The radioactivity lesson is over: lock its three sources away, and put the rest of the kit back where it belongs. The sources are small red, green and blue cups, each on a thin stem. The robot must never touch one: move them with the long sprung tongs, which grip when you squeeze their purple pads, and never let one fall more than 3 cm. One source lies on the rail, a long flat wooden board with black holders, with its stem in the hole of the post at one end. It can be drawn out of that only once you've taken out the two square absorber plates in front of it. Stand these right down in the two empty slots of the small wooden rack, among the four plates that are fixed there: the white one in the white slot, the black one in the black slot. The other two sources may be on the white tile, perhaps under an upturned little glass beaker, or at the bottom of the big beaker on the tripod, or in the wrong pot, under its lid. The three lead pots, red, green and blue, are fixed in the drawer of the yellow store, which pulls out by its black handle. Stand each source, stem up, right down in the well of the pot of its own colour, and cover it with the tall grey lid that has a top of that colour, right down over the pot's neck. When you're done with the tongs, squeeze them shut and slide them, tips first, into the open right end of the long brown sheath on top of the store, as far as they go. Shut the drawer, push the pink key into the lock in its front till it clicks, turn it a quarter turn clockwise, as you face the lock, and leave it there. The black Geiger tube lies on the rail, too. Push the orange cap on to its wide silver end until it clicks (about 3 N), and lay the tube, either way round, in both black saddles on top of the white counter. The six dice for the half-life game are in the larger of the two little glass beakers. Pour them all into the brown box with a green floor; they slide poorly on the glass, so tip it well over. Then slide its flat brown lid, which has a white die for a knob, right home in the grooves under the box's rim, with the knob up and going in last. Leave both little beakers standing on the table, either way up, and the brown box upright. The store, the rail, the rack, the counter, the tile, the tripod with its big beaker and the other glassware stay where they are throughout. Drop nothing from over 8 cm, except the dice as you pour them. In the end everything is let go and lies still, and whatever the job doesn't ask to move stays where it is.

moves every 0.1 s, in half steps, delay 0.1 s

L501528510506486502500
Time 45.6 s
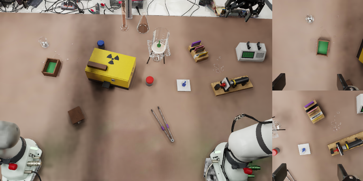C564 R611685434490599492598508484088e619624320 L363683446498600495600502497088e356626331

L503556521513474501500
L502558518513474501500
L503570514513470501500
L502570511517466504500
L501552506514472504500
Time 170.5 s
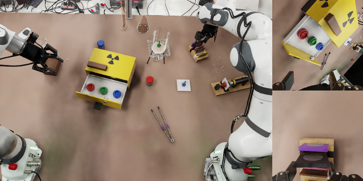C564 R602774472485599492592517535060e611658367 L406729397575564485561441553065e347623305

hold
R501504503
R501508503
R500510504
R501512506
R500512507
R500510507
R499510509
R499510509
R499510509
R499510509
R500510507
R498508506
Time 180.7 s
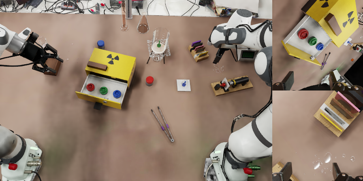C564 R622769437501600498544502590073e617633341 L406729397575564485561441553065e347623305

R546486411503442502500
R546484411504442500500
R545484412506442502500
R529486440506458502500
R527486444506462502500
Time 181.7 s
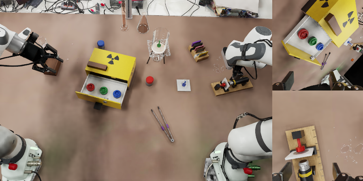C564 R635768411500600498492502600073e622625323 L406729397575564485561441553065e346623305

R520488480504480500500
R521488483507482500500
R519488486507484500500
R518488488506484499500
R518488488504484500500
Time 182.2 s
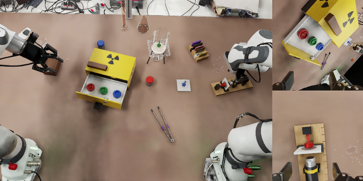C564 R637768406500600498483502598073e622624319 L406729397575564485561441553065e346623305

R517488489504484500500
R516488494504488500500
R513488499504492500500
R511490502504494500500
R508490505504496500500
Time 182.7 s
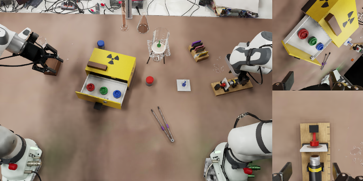C564 R638768404500600498477502597073e623624317 L406729397575564485561441553065e346623305

R508490505504496500500
R508490505504496500500
R507490504
R505492503
R502496501
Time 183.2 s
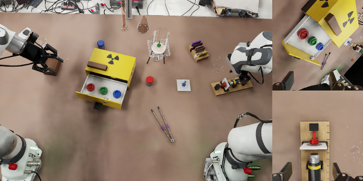C564 R639767404500600500476500597073e623624317 L406729397575564485561441553065e346623305

hold
hold
hold
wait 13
R487520499
R479534496
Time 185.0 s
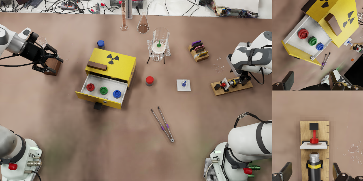C564 R639766404500600500475500597073e623624316 L406729397575564485561441553065e346623305

R473546494
R471550493
R476544496
R483538501
R489532502
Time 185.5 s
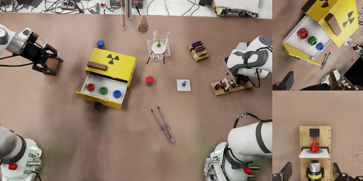C564 R636772403499600501475499597073e622624319 L406729397575564485561441553065e346623305

R492530505
R493530503
R493530503
R492530502
R492524502
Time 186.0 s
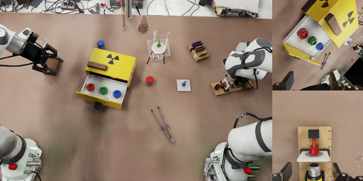C564 R636776403500600501476499597073e622625323 L406729397575564485561441553065e346623305

R491518503
R492512505
R492510505
R492508505
R492508505
R493508503
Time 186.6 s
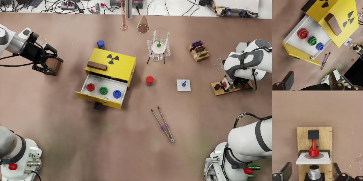C564 R636777403500600500476499597073e622626325 L406729397575564485561441553065e346623305

R496506502
R500504504
R502502504
R502500504
R502498504
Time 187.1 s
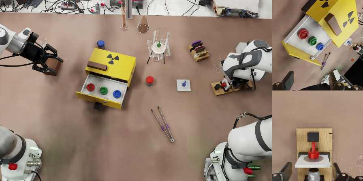C564 R635779403500600500475500597073e622626326 L406729397575564485561441553065e346623305

hold
hold
hold
hold
hold
R499500497500500500460
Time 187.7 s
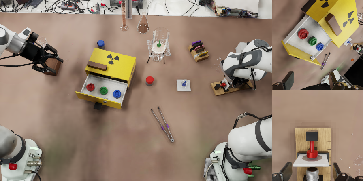C564 R635778403500600500475499597073e622626326 L406729397575564485561441553065e346623305

R499500497500500500460
R499500497500500500460
R501500498500500500460
R501500498500500500460
R501500498500500500460
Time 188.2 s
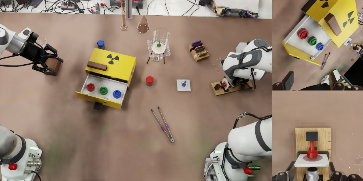C564 R635778403500600500475500597059e622626326 L406729397575564485561441553065e346623305

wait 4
R499486497
R499470497
R499426497
R499384497
R492372512501512498490
R488378523502524497490
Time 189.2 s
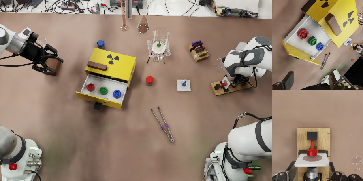C564 R634772404499600499475501597059e622625323 L406729397575564485561441553065e346623305

R481418533502538497490
R474458543500546496490
R472486551499552494490
R469500556496554495490
R469506563495554497490
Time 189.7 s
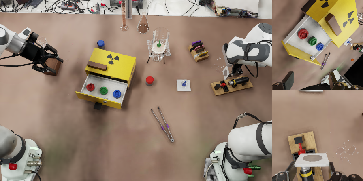C564 R630760412498600502499498600059e621624316 L406729397575564485561441553065e346623305

R471508567495554497490
R471508570495554497490
R470506569497556498490
R469506570497556498490
R467504569497556498490
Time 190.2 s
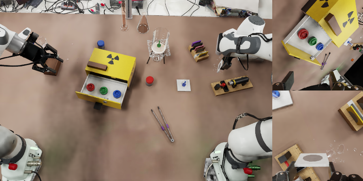C564 R623761424499600501531499595059e620626326 L406729397575564485561441553065e346623305

R468504568497556498490
R470504569497556498490
R470502569497556498490
R469502570498556499490
R470502571498556499490
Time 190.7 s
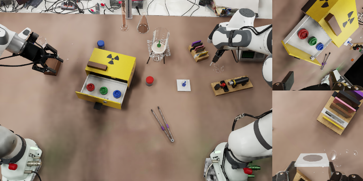C564 R617762436499600501561500579059e617630335 L406729397575564485561441553065e346623305

R470504571498556499490
R474502566497554498490
R478502560497548498490
R483500551497542498490
R493500536498530499490
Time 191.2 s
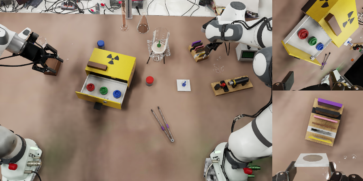C564 R610763447499600501582500557059e615635343 L406729397575564485561441553065e346623305

R498498529498526499490
R501496524499522497490
R500494522498522496490
R499494521498522496490
R499496521498520496490
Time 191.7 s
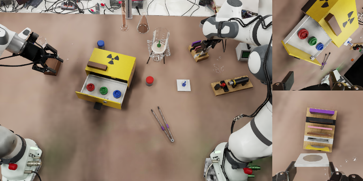C564 R608763452499600501589501546059e613637347 L406729397575564485561441553065e346623305

R500496522499520497490
R501496520499520497490
R505496515499516497490
R506494509498512496490
R508494505498508496490
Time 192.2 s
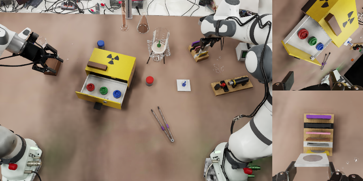C564 R606764455499600501592501539059e612639349 L406729397575564485561441553065e346623305

R509494504499508497490
R509494504499506497490
R511494502499506497490
R508494503
R504496500
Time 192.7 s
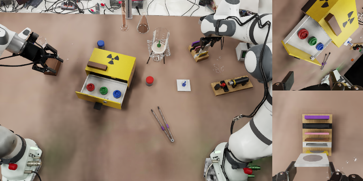C564 R607763455499600501593500537059e612639350 L406729397575564485561441553065e346623305

hold
hold
hold
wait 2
R506502513494500513490
R506502528488500526490
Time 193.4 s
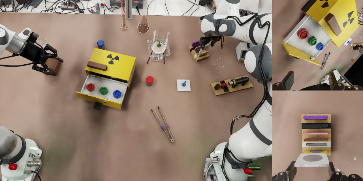C564 R607763455500600500593500536059e612640350 L406729397575564485561441553065e346623305

R505520532489498528490
R504534534494496524490
R498542525496496517490
R487542516500496512490
R483534511501496510490
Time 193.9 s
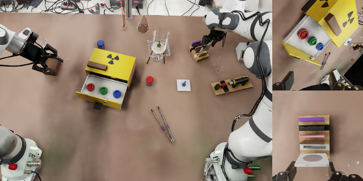C564 R609767459490599494593512534059e615644355 L406729397575564485561441553065e346623305

R485524509502496508490
R489518510505498508490
R492514512505498508490
R492514512505498508490
R493516510505498508490
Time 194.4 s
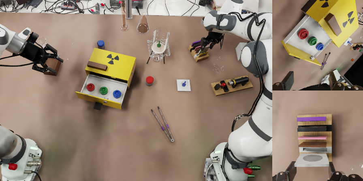C564 R608772458489599492593513534059e614647358 L406729397575564485561441553065e346623305

R492518512506498506490
R492514512506498506490
R492510512505496508490
R492504509505496508490
R493502510506498509490
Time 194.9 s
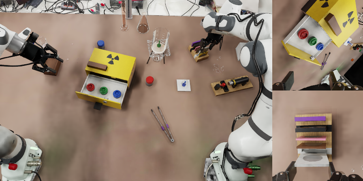C564 R608774459490599492593513534059e614648359 L406729397575564485561441553065e346623305

R492500509506498509490
R493500510505498508490
R497500505504498505490
R498502503
hold
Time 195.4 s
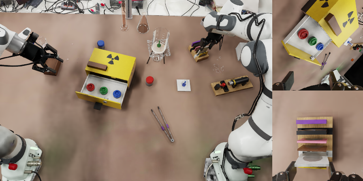C564 R608774460487599494592514535059e615648359 L406729397575564485561441553065e346623305

R497502498
R498502496
R499500497
R500500496
R500500496
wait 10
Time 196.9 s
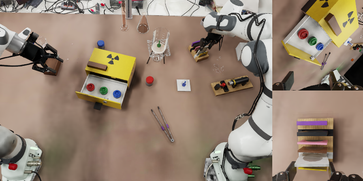C564 R607774460486599495592515536059e616648360 L406729397575564485561441553065e346623305

hold
hold
hold
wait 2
R501496503
R502494504
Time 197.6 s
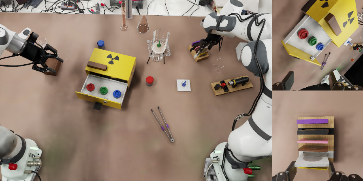C564 R607775459486599494592515536059e615648359 L406729397575564485561441553065e346623305

R502494504
R502496504
R501496503
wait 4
R501504503
R501508503
R500512504
R500516504
R500516504
R500516504
R500516504
R500514504
R500514504
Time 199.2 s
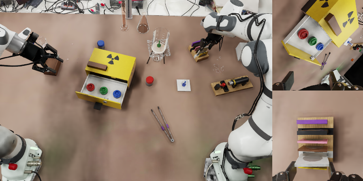C564 R608775459487599495592515536059e615648359 L406729397575564485561441553065e346623305

R500510507
R500506507
R500504507
R500500507
R500498507
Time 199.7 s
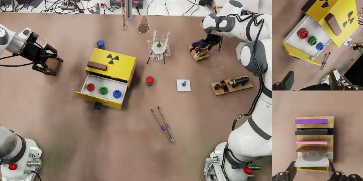C564 R608776459487599494592515536059e615649360 L406729397575564485561441553065e346623305

R500496504
R500496504
R500496504
R500496504
R500496504
R501496503
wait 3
R503498499
R506500502
R509500501
R512500500
R510500499
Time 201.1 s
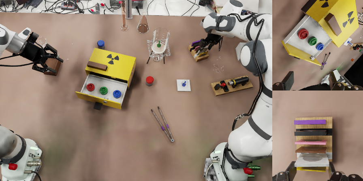C564 R608776460487599495592514535059e615649360 L406729397575564485561441553065e346623305

R507502497
R505502496
R505502496
R505502496
R505502496
R505502496
R505502496
R505502496
R504502498
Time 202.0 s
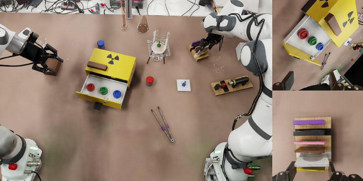C564 R609776461486599495592515535059e616649360 L406729397575564485561441553065e347623305

R504502498
R502502497
R502502497
R502502497
R500502496
R500502496
R500502496
R500502496
R500502496
R500502496
R499502497
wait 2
R498506496500500496490
R495510497503500492490
R493510496504500491490
R493512496504500486490
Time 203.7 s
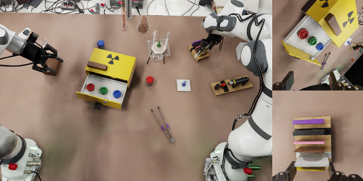C564 R609776460487599495592514536059e616649360 L406729397575564485561441553065e347623305

R493508496504500486490
R491506496505502484490
R491502496505504484490
R491500496505504484490
R491498496505504484490
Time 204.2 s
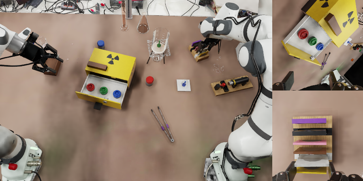C564 R608779460493600497592508537059e614649360 L406729397575564485561441553065e347623305

R491498496505504484490
R492494497505504489490
R493492496503504492490
R495490497503502495490
R495490497
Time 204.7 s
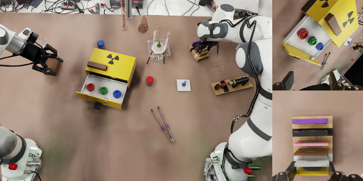C564 R608780460498600499593502537059e611649360 L406729397575564485561441553065e347623305

R495490497
R495490497
R495490497
R495490497
R497492498
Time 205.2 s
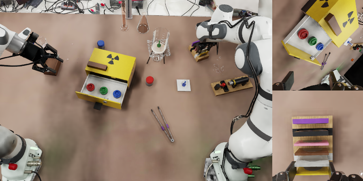C564 R607780460500600500593500537059e610648359 L406729397575564485561441553065e347623305

R498494499
hold
hold
hold
hold
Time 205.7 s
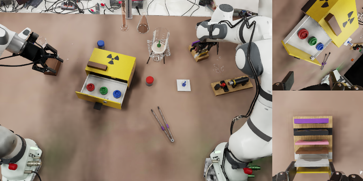C564 R607778459500600501593500536059e610647358 L406729397575564485561441553065e347623305

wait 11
R500504500498500499514
R500504500498500499514
R500504500498500499514
R499502502500500500509
R501502506
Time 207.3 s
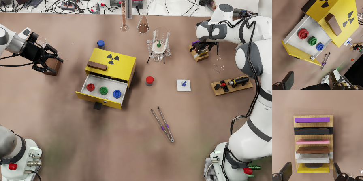C564 R607779459500600500593500537073e610647358 L406729397575564485561441553065e347623305

R501500506
R501500506
R501500506
R501500506
R501500506
R501500506
R501500506
R501500506
R511466498503496502500
R518432490505490503500
R537434472512474508500
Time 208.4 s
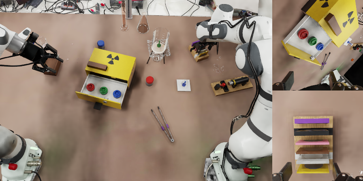C564 R607778460500600501593500537073e611647358 L406729397575564485561441553065e347623305

R553442448516460513500
R561464425518452516495
R563480410519450519495
R561486406520450520494
R557486408520450520500
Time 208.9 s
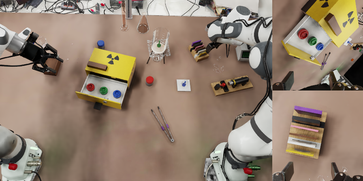C564 R618772456492599510582501557068e618640351 L406729397575564485561441553065e347623305

R555484412520450520500
R556482414520450520500
R556480417519450519495
R555482419517450521495
R551482418515448524494
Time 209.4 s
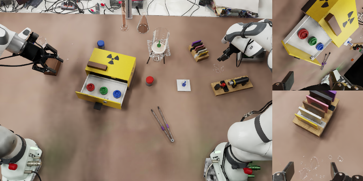C564 R632772444476596516560502580064e629636344 L406729397575564485561441553065e347623305

R547482421514448526500
R545482424513448528500
R544480428513450528500
R541478436512450529500
R544480443511450531500
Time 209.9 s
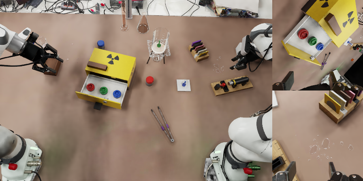C564 R644772430457590511531503595061e638635340 L406729397575564485561441553065e347623305

R549486446510450533500
R555496445506450530500
R540502464505462522500
R535504468503464521500
R528502471502466518500
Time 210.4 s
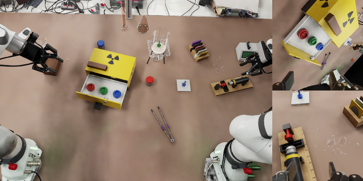C564 R655770419442581501505502600061e647638340 L406729397575564485561441553065e347623305

R527498470502466518500
R521498478502474516500
R520498480503478514500
R518498480503478514500
R515496481501480513500
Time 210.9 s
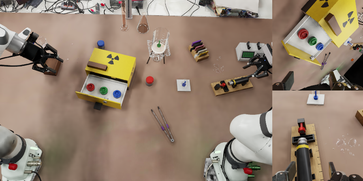C564 R660771415436576492490502599061e653643343 L406729397575564485561441553065e347623305

R515494481502480511500
R514494483502482511500e529518500
R512494482502482511500e531518496
R509494482502484511500
R506494487504486512500
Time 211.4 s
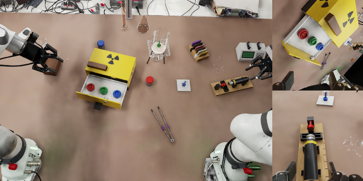C564 R664771412434574486481502598061e656646344 L406729397575564485561441553065e347623305

R501494491503488509500
R496494495502490508500
R492494497503492507500
R491492496503494507500
R492492495501494506500
